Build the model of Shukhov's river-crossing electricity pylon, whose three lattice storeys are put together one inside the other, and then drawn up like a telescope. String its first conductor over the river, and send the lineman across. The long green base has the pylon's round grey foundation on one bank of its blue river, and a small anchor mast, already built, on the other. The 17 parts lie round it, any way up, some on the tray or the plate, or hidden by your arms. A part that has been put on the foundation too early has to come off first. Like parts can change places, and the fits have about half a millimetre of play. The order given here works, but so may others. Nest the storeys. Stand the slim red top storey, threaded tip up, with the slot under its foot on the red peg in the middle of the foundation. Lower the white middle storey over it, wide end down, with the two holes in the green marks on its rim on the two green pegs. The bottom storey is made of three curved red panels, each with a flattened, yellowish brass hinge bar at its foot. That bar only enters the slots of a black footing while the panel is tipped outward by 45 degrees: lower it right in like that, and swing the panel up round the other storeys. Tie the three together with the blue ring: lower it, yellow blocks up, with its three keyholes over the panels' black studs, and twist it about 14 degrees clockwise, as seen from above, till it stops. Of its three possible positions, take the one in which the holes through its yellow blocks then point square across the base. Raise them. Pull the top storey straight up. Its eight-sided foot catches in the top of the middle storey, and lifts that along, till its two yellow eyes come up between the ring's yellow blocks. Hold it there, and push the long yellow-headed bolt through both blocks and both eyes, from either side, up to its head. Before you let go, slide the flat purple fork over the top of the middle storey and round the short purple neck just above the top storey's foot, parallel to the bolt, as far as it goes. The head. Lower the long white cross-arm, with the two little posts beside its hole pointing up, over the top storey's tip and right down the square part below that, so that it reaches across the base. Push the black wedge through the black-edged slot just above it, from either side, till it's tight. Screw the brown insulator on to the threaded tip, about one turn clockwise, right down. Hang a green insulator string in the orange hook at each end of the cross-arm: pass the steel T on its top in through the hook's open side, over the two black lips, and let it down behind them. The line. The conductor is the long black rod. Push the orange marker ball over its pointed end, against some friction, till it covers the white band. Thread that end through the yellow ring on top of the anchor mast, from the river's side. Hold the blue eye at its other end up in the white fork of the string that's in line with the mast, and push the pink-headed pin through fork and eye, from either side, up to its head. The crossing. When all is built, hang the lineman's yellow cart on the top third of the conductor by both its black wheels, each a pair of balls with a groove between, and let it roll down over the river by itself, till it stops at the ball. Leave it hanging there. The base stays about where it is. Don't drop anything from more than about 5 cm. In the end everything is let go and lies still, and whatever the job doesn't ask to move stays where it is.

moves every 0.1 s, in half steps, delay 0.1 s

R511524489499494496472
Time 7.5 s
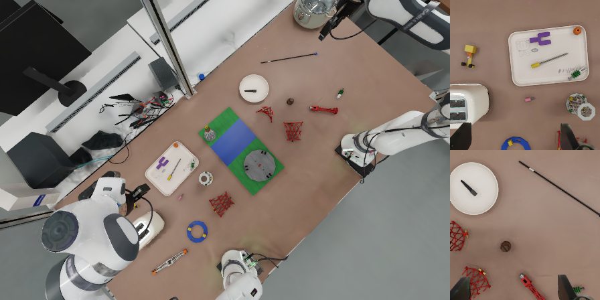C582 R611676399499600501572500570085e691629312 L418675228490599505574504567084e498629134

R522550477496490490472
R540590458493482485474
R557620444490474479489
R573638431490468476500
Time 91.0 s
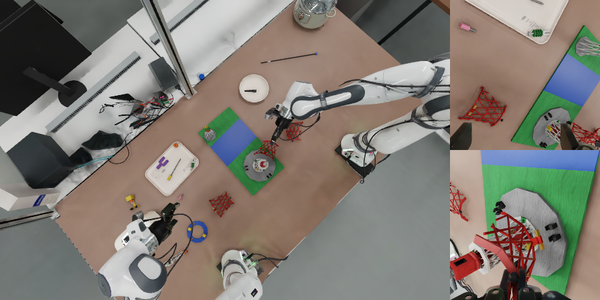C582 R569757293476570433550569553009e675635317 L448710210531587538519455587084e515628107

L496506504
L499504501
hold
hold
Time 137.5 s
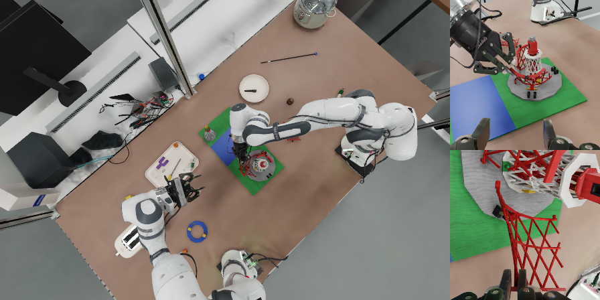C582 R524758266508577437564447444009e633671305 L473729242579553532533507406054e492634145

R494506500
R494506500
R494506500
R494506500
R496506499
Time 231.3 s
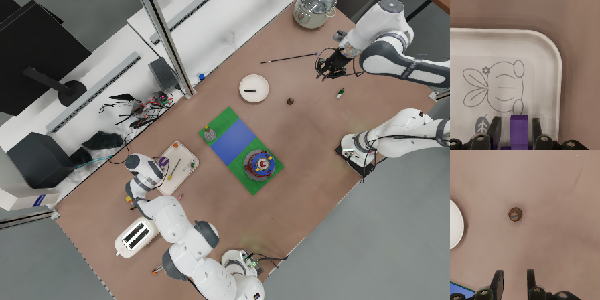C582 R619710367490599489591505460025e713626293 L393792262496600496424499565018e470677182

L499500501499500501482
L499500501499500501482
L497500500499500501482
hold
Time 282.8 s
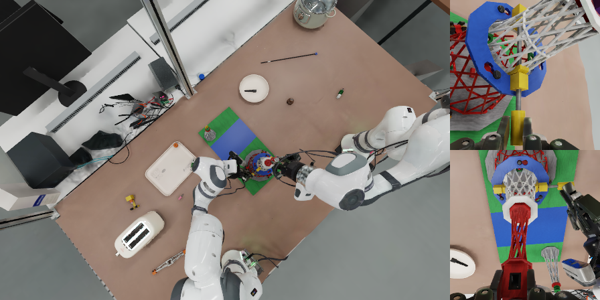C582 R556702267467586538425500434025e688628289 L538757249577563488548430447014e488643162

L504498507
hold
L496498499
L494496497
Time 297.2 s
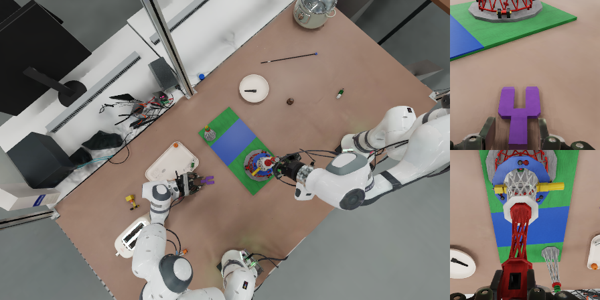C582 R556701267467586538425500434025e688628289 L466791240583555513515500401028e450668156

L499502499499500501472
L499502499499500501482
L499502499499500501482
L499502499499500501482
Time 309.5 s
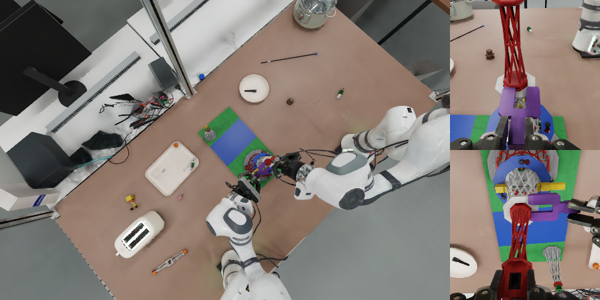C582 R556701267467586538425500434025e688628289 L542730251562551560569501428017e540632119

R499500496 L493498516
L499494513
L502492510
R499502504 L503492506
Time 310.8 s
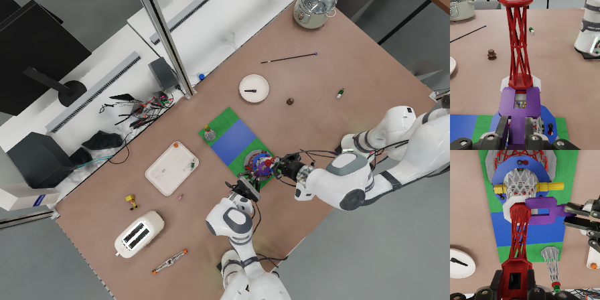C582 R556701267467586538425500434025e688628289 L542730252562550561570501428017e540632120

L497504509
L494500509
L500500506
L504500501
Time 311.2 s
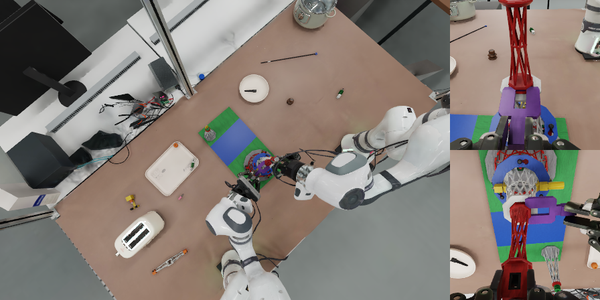C582 R555701267467586538425500434025e688628289 L542730252562550561570501429017e539632120

L506500503
L507500504
L507500504
L509500506
L509500506
L509500506
L509500506
L509500506
L507500504
L507500504
L507498504
L507498501
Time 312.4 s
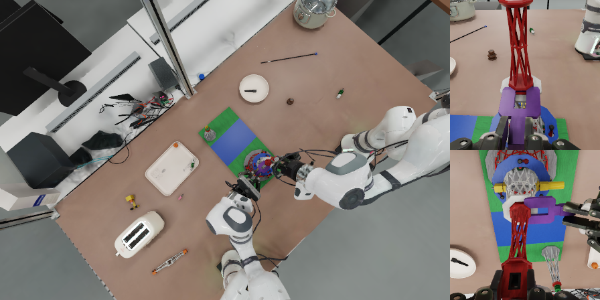C582 R556701267467586538424500435025e688628289 L542730253562550561570501428017e539632121

R501500496 L507498501
R501500496 L506498500
R501500496 L506498500
R501500496 L506498500
L506498500
L506498500
L506498500
L506498500
L510498504
L514498508
L516498510
L519498512
L523500517
L524500515
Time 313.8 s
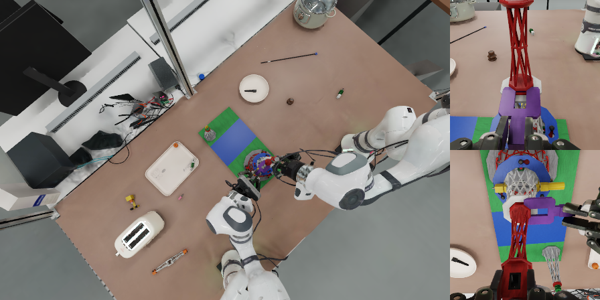C582 R556701267467586538425500434025e688628289 L543730253562550561570501428017e538631121

L526500517
L526500517
L524500515
L526500517
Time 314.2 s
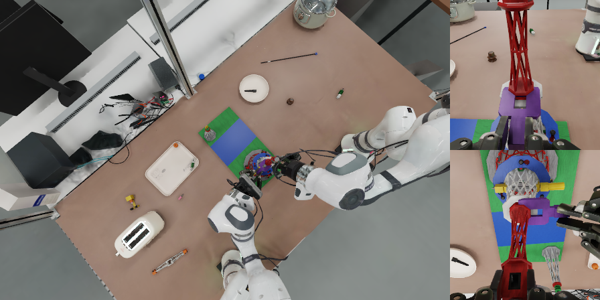C582 R556701267467586538425500434025e688628289 L544730255562550561570501428017e537631122

L526500517
L521500515
L523500517
L523500517
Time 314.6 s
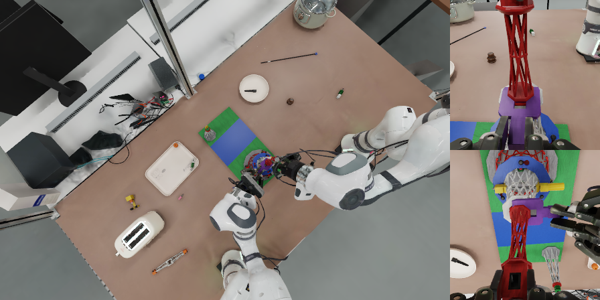C582 R556701267467586538425500434025e688628289 L546730256562550561570501428017e536631123

L521500515
L524500518
L500500500500500500490
hold
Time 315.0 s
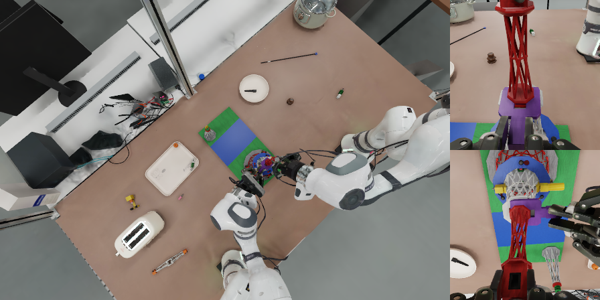C582 R556701267467586538425500434025e688628289 L547730257561550561570502428017e536631124

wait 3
L497502497499500496490
L497502497
L497502497
L497502497
L499502496
L499502496
L499502496
L499502496
L499502496
L503502500
L507502504
L507502504
L511502508
L516502512
L516502512
L520502517
L524502521
L524502521
L500500500500500500490
L500500500
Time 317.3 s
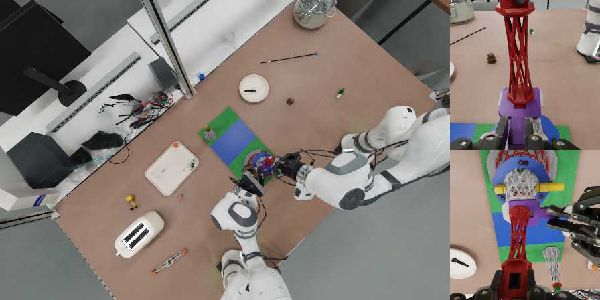C582 R556701267467587538425500434025e688628289 L547730257562550561570502428017e535631124

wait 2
L499502499500500497490
L497502497
L497502497
L497502497
L497502497
L497502497
L497502497
L497502497
L497502497
L497502497
L501502501
L506502506
L507502507
L511502511
L517502514
L516502515
L521502518
L526502522
L526502522
L500500500500500500490
L500500500
L500500497
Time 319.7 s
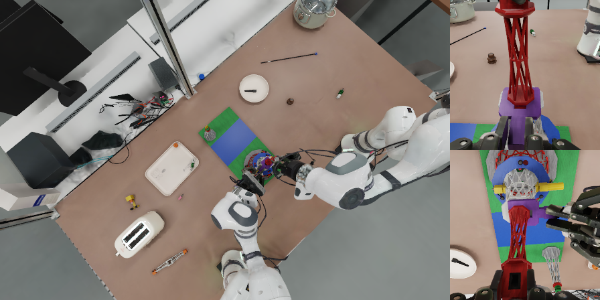C582 R556701267467587538425500434025e688628289 L547730258561550561570501428017e534630124

hold
L499500496500500497490
L497500494499500496490
L497500494
L497500494
L497500494
L497500494
L497500494
L497500494
L497500494
L497500494
L501500499
L506500503
L510500507
L514500511
L519500515
L521500518
L526500522
L530500526
L500500500500500500490
L500500500
R500500494
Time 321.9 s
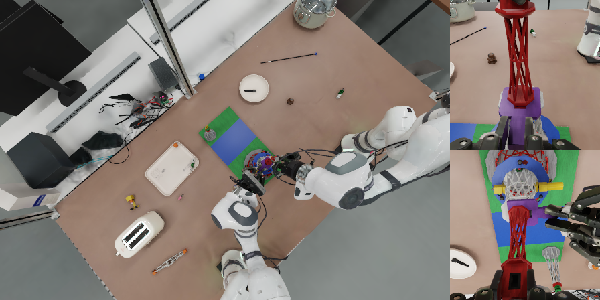C582 R556701267467587538424500434025e688628289 L547730258561550561570501428017e534630125

R500500494
R499500496 L499500499500500497490
R500500497 L499502496499500496490
R500500497 L499502496
L499502496
L499502496
L499502496
L499502496
L497502497
L497502497
L497502497
L499500496
L500498494
L501496493
L503494491
L503494491
L503494491
L501494493
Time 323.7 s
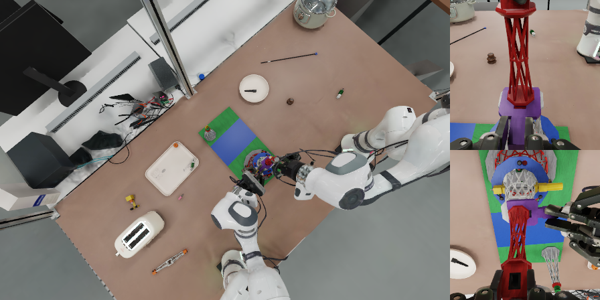C582 R556701267467587538425500434025e688628289 L547730258562550561570501428017e534630124

L501494493
L501494493
L501494493
L501494493
L501494493
R500498500 L503494494500500497490
L504494496501500499490
L506494497
L508494500
L510492501
L511492503
L514492503
L516492504
L514492505
L513492504
L513492504
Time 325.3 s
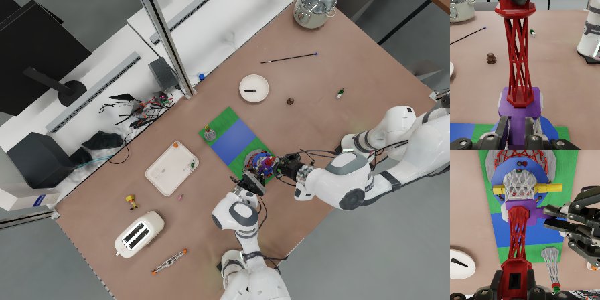C582 R556701266467587538425500434025e688628289 L548730258561550561570501429017e534630124

L511492505
L510492504
L510492504
R499498504 L510492504
R499498504 L509492503
R499498504 L507492504
R499496504 L509492506504502499490
R499496504 L510494504506502497490
R499494504 L513492507506502497490
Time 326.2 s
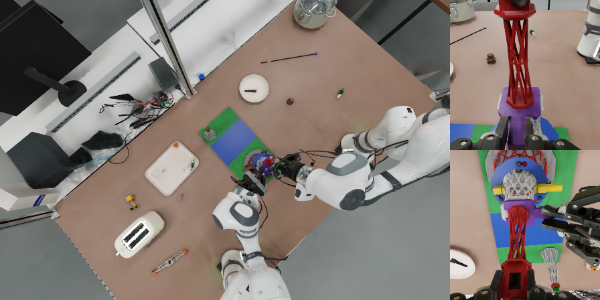C582 R556701266467587537425500434025e688628289 L549730258561550561570501429017e533630124

R499492504 L511492508
R499494507 L513492510
R499494507 L513492510
R499494507 L513492510
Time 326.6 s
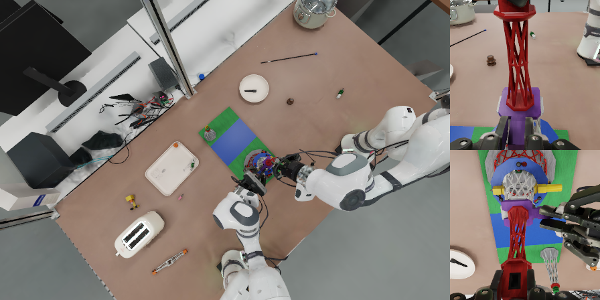C582 R556701266467587537425500434025e688628289 L549730258562549562570501429017e533630125

R497492506 L513492507
R497492506 L513492507
R497492506 L513492507
R497492506 L513492507
R497492506 L513492507
R497492506 L513492507
R497492506 L513492507
R499496504 L507496504501500499534
R500498503 L501500499500500500534
R501502501 L501500499500500500534
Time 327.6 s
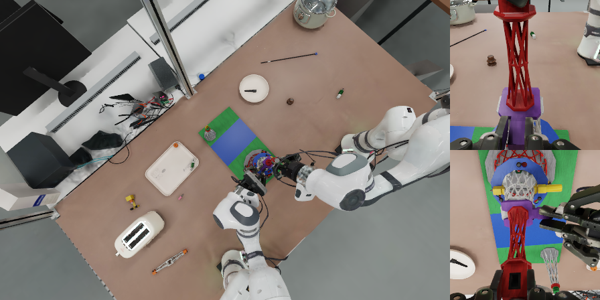C582 R556701265466587537425499434025e688628289 L550730258562549562570501429025e533630125

R504506504 L494504497499500501525
R503506506 L471500483499498501513
R503506506 L456492471
R503506506501500499540 L444482457
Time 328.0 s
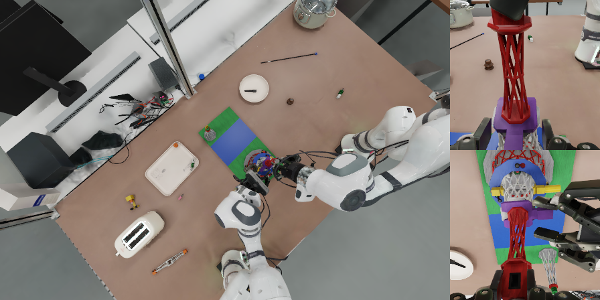C582 R556701265466587537425499433025e688628289 L551728259563547562570501428051e533630124

R503504506501500499540 L437478442
R503506506501500499540 L422476422494498506500
R506504514504502499534 L409472407492496506500
R512488517504504499522 L382484397483490500515
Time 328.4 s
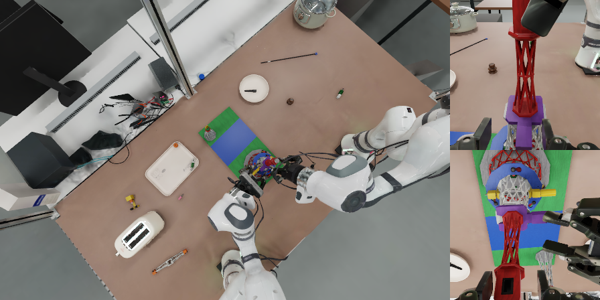C582 R555702263466587535426498433059e688629289 L543724256564545562570499429051e533630121

R517472511504504499510 L361498393477484495515
R523456505 L343516389470478488515
R527442498 L334528389466474481500
R532430492 L330536388464470476500
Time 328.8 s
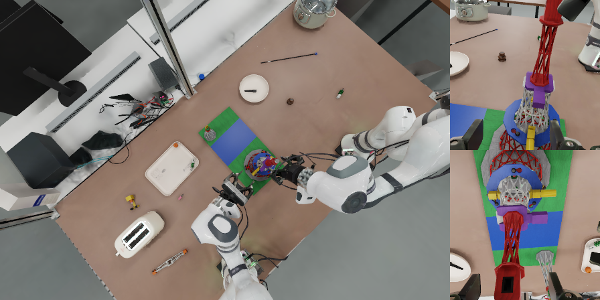C582 R556700262466587536426499433068e688628289 L523724245561548563576487436066e534630116

R535424490 L333536388461470474500
R537426491 L340538386461468471500
R535430492 L346538386460468469500e471492527
R528450500 L350540385460466467500e459490530
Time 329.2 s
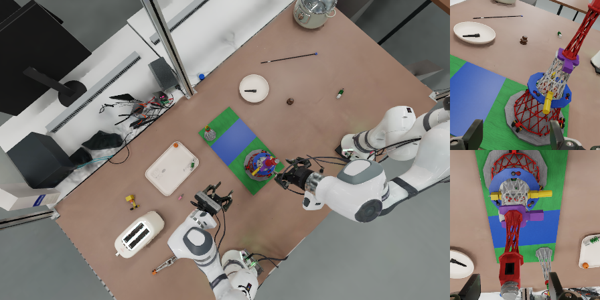C582 R559691258466587536425498434068e690628288 L497728232556551565583467454066e530629118

R521466507 L354542383458466465500
R517480514 L357540381457464464500
R514486517 L360536383456464462500
R513486518 L362534380454462461500
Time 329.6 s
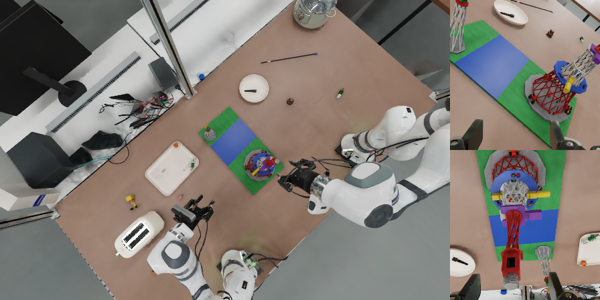C582 R560688257466587536425498434068e691628288 L475734218551555566582447479066e522628122

R513486518 L367534376454460461500
R512486514 L372534370453458460500
R509488511 L376534366453456460500
R504490510 L383534359450454460500
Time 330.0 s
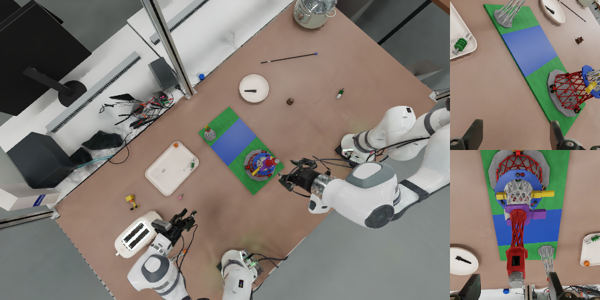C582 R562687258467587537425500434068e692628288 L453739202546561565573433511066e511627124

R502496507 L389534356450452460500
R500500506 L394534350448448458500
R497504503 L399534346446446458500
R499504501 L406534339444444457500
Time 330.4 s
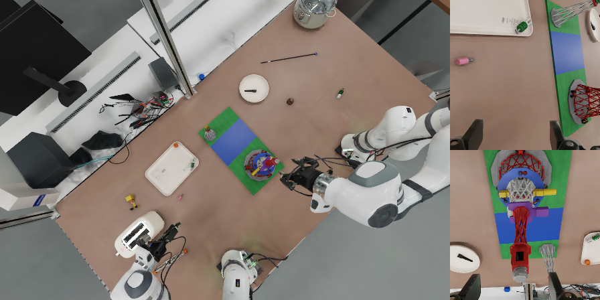C582 R562686259467587537425500434068e692628288 L435745183541568561552428546066e501628123

R499504499 L411536336443442458500
R499504499 L418538332441440457500
R499504499 L422538327439438457500
R499504499 L429538323437436459500
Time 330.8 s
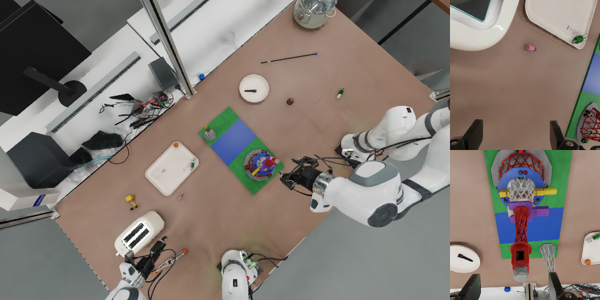C582 R562686259467587538425500434068e692628288 L421750161538576554518437576066e492629120

R499504499 L435538320437434459500
R499504499 L445538316434432459500
R499504499 L452536311434432459500
R499504499 L462532321437436461500
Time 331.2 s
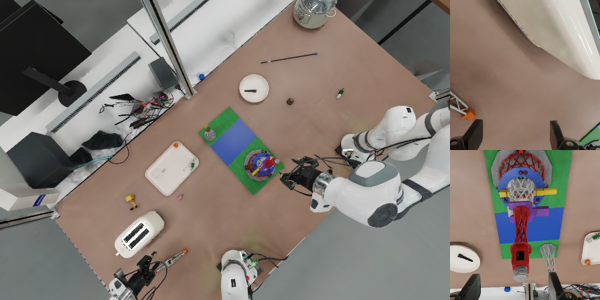C582 R562686259467587538425500434068e692628288 L410756137537583542478464591066e483632117

R499504499 L471528332441442466500
L485520360451452470500
L494514383459462474500
L507502418471476481500
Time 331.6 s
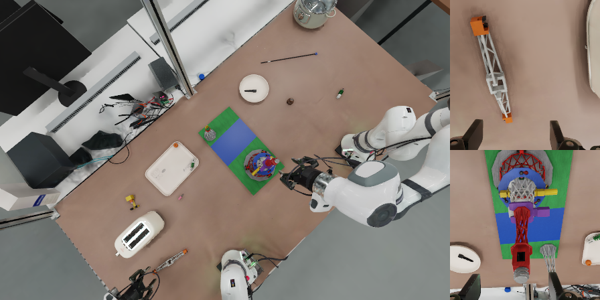C582 R562687260467587538425500434068e692628288 L403762119538587532451490586066e475635114

L515494442483488486500
L522486460490496490500
L526482464491498492500
L526482464491498492500
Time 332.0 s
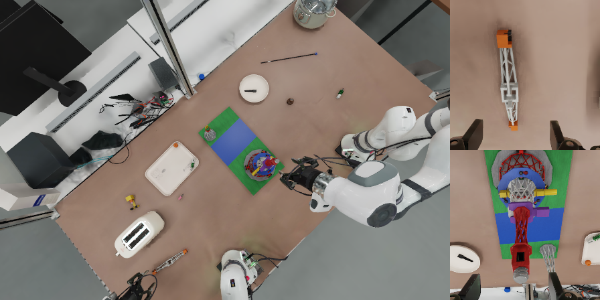C582 R562687259467587537425500434068e692628288 L402763116539587530446495584066e472637113

L526482464491500492500
L522482471494500494500
L515484481
L511488491
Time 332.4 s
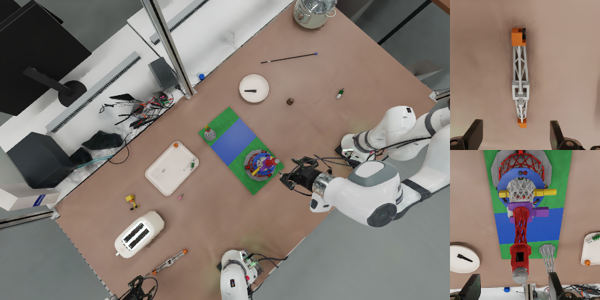C582 R562687259467587537425500434068e692628288 L404762112542586527446500584066e473637113

L507490498
L506494503
L504498504
L507502504
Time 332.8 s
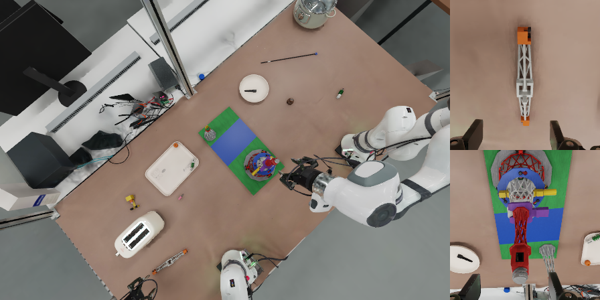C582 R562687259467587537425500434068e692628288 L404760111542587527446500584066e474636113

L507504504
L504504504
L501504504
hold
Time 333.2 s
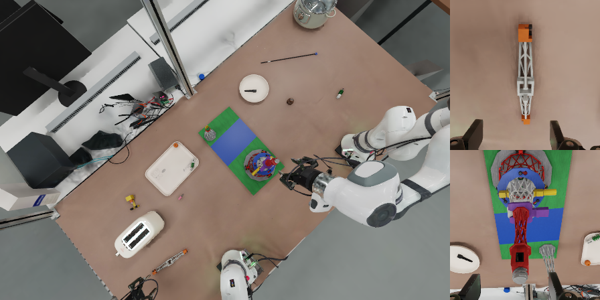C582 R562687259467587537425500434068e692628288 L406761111543586527446500584066e474636113

L497502503
L496502501
L496502501
L496502501
L497502500
hold
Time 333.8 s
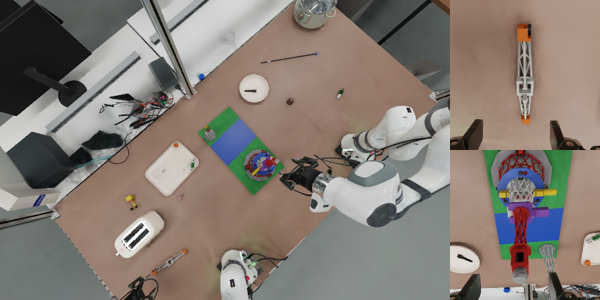C582 R562687259467587537425500434068e692628288 L405761111542587527446500584066e474636113

hold
hold
L507522507
L516542512
L526566522
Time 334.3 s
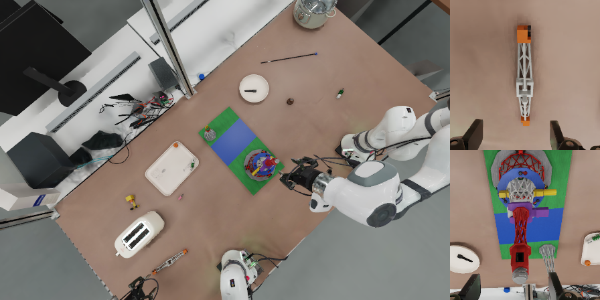C582 R562687259467587537425500434068e692628288 L406763112542587527446500584066e474636113

L532580528
L532588533
L529592534
L525590535
